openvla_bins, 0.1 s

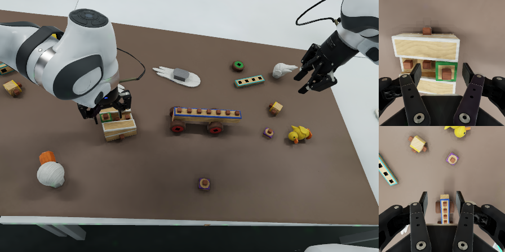R 322 -122 714, -34 51 79, 2 85 -53, 47. L -246 -25 750, -17 52 84, -91 24 -34, 68. Camera 714, 16 -52 -84

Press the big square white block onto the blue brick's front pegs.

128 128 128 128 128 128 138 128 129 129 129 129 128 197
